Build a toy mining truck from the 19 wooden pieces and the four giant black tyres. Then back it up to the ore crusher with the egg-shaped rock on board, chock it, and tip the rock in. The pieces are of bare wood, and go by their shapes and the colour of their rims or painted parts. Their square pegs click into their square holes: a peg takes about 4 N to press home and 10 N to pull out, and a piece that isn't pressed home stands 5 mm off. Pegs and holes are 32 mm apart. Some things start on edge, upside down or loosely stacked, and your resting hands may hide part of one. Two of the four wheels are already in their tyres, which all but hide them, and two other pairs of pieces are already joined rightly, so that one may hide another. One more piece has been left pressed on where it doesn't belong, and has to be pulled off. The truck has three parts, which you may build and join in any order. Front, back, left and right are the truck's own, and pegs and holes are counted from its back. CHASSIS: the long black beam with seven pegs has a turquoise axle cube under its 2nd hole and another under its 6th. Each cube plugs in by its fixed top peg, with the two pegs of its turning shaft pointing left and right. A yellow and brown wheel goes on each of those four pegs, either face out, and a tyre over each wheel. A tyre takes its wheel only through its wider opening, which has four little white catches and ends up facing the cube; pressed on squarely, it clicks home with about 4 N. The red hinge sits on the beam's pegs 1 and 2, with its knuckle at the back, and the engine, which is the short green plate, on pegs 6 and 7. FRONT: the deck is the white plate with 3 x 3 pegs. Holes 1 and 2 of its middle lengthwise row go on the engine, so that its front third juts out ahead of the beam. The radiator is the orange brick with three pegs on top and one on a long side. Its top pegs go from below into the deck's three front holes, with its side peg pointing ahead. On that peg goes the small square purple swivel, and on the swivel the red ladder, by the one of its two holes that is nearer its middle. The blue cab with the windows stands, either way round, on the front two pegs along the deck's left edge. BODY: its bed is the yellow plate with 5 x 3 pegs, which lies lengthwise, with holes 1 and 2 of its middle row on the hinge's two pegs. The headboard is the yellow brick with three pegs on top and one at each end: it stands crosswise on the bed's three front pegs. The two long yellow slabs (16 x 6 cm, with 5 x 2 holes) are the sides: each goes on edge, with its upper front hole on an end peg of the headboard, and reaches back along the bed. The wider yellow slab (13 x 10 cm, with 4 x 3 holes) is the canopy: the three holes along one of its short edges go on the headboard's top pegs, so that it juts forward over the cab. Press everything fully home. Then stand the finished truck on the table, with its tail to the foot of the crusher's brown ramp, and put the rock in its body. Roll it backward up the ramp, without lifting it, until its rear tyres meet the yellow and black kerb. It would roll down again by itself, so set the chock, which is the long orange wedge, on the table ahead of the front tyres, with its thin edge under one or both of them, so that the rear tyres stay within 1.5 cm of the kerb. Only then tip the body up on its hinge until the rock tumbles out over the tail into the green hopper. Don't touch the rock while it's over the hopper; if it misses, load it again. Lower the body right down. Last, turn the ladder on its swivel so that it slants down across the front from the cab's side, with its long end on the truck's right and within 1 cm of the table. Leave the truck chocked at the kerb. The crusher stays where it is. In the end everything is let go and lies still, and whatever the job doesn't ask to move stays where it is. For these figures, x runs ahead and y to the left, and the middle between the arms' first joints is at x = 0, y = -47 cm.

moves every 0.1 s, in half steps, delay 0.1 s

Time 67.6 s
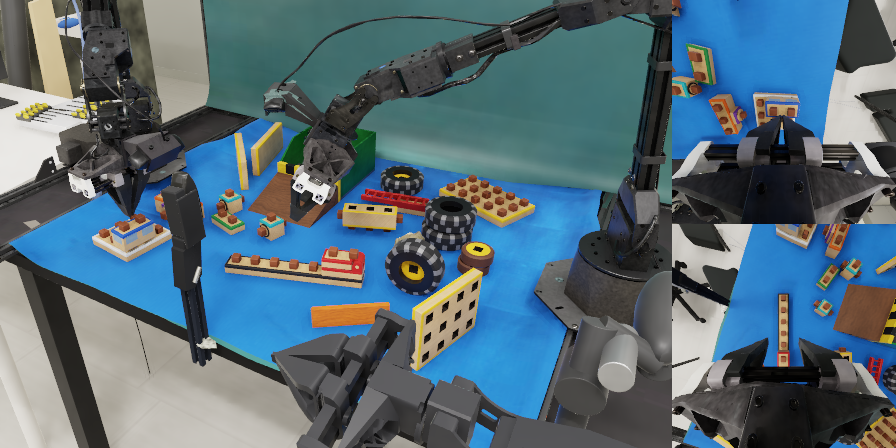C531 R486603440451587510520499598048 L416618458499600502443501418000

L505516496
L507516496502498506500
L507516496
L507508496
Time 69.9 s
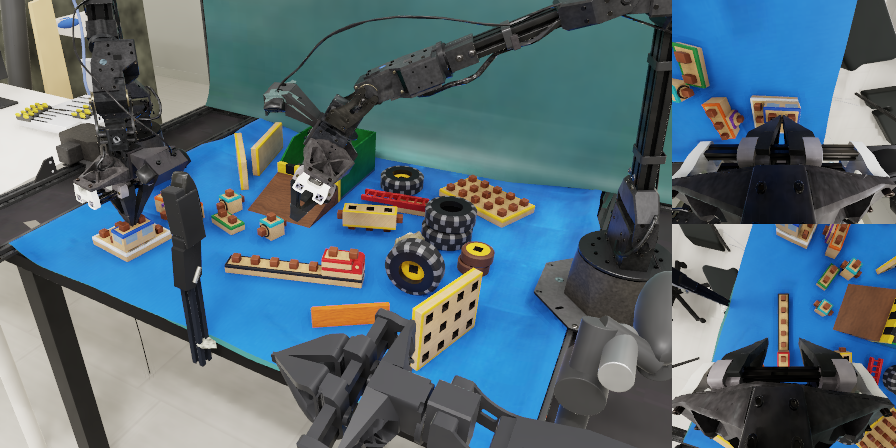C531 R486603440451587510520499598048 L417621457496600502444500417000

L499522504
L497520505
L497520505
L498520507
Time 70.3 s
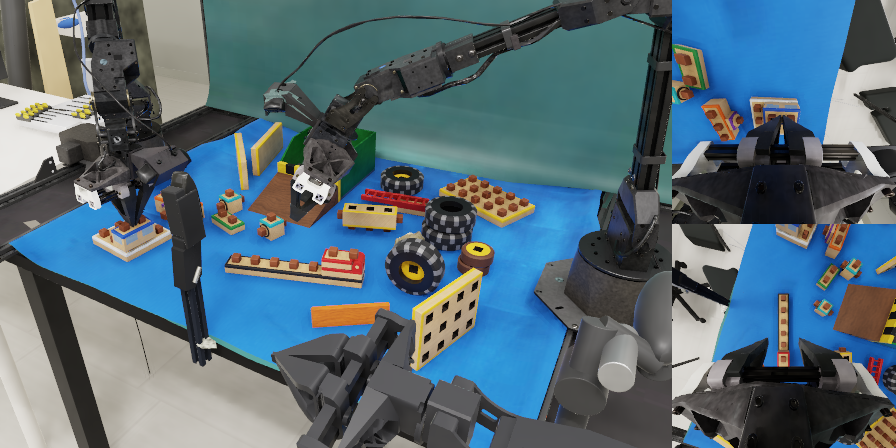C531 R486603440451587510520499598048 L417621457496600502444499417000

L498520507
L498520507
L498520507
L498520507
L498520507
L498520507
L498520507
L498520507
L498520507
L498520507
L498520507
L498520507
L498520507
L498520507
L496520507
L496520507
L497510505
L497500505
L497480505
L497458505
L497462503
L497472497
L497484497
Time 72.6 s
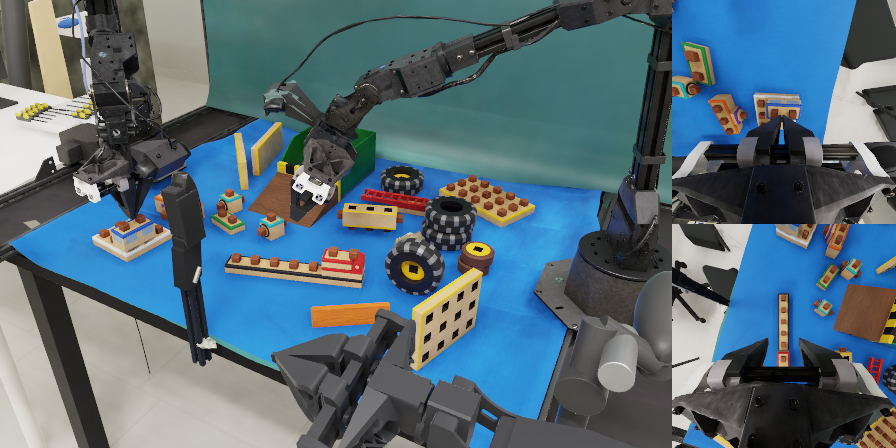C531 R486603440451587510520499598048 L417618458495600505444501417000

L497488497
L497488497
L497488497
L497490497
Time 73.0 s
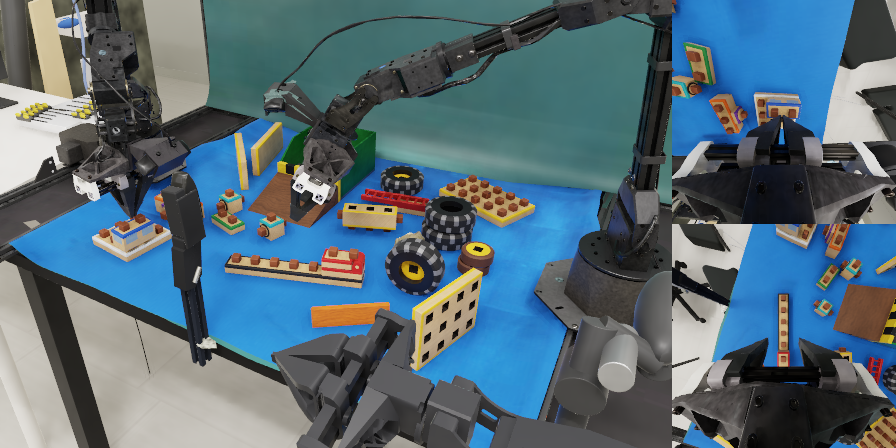C531 R486603440451587510520499598048 L417617458496600504444501417000

L498494499
L496498499
hold
hold
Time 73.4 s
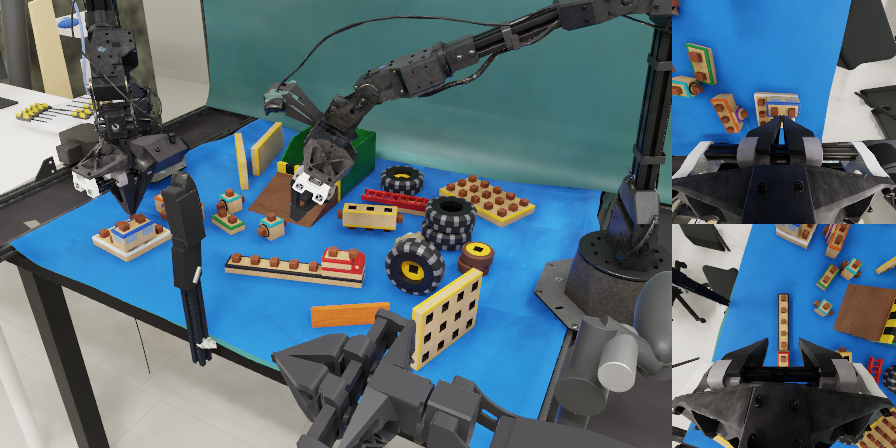C531 R486603440451587510520499598048 L417616457496600503444500417000

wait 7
L499506502
L499512502498500501500
L497518503
L497520505498500499500
L497522505
L497522505498500499500
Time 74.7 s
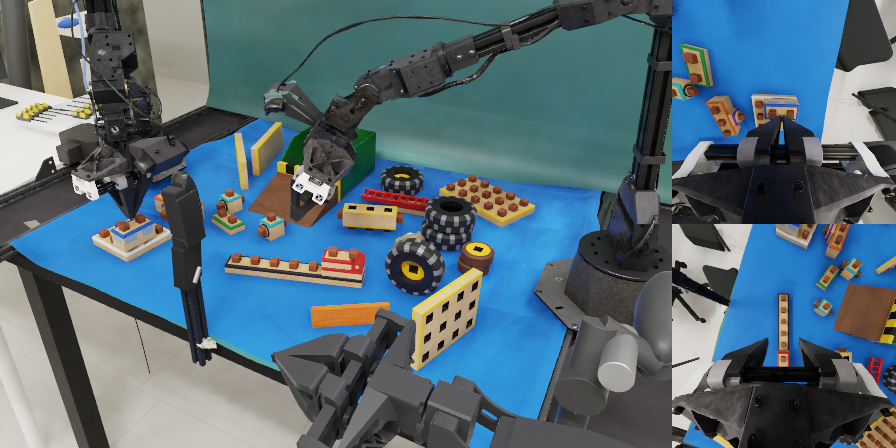C531 R486603440451587510520499598048 L417619457497600500444498417000

L497516505
L498512507
L500508506
L500508506
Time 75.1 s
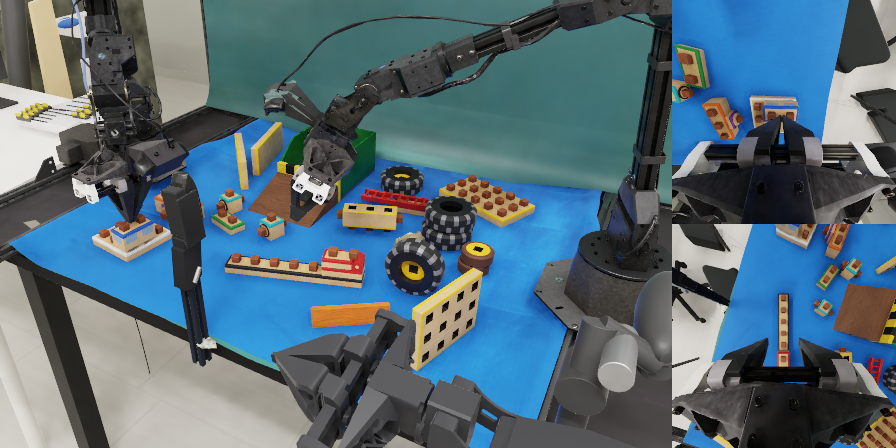C531 R486603440451587510520499598048 L417619457497600499444497417000

L500506506
L500506506
L500506506
L499506504
L501504502
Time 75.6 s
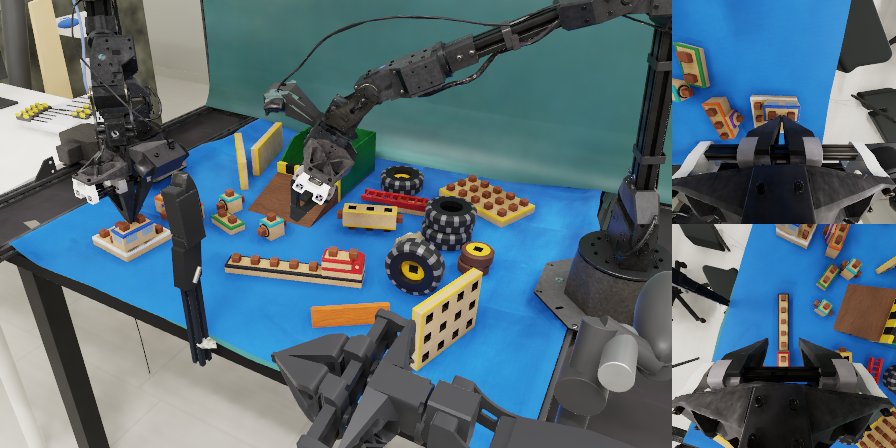C531 R486603440451587510520499598048 L417620458497600499444498417000

hold
L501506502
L501510502
L500512500
L500514500
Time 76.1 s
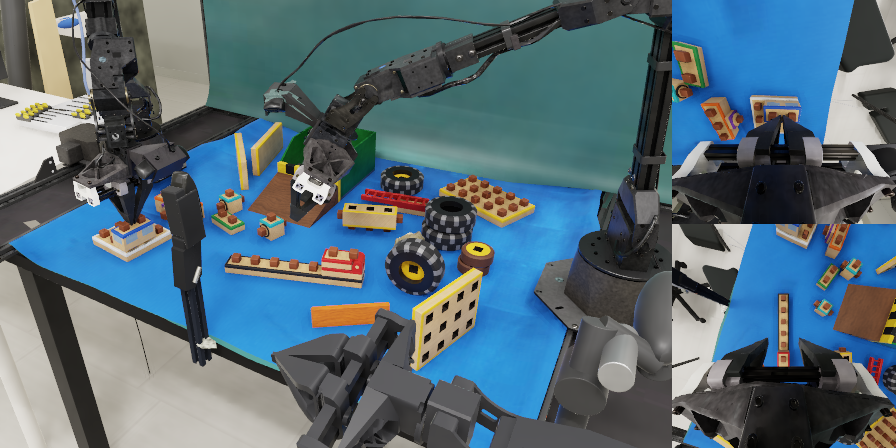C531 R486603440451587510520499598048 L417621458497600499444498417000

L500516500
L500518500
L501516502
L501512502
